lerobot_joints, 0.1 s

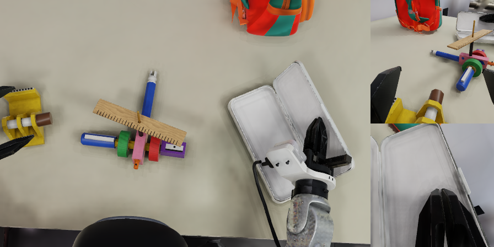R joints 4 -30 0 -29 -22 25 0, 314 -245 77, 98 -10 -14, 5 -61 79, 0. L joints -28 51 22 37 -30 3 -92, 291 238 117, 46 -89 -7, -89 -46 3, 81. Camera 60 -42 913, 28 2 -96, 6 -100 0
{"right_j1.pos": 3.6, "right_j2.pos": -29.7, "right_j3.pos": 0.0, "right_j4.pos": -29.3, "right_j5.pos": -22.3, "right_j6.pos": 25.2, "right_j7.pos": 0.1, "right_grip.pos": 0, "left_j1.pos": -28.4, "left_j2.pos": 50.9, "left_j3.pos": 22.2, "left_j4.pos": 37.0, "left_j5.pos": -29.6, "left_j6.pos": 2.6, "left_j7.pos": -91.6, "left_grip.pos": 100}

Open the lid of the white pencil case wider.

{"right_j1.pos": 2.1, "right_j2.pos": -28.8, "right_j3.pos": 0.5, "right_j4.pos": -23.5, "right_j5.pos": -24.0, "right_j6.pos": 21.6, "right_j7.pos": -4.2, "right_grip.pos": 0, "left_j1.pos": -28.4, "left_j2.pos": 50.9, "left_j3.pos": 22.2, "left_j4.pos": 37.0, "left_j5.pos": -29.6, "left_j6.pos": 2.6, "left_j7.pos": -91.6, "left_grip.pos": 100}
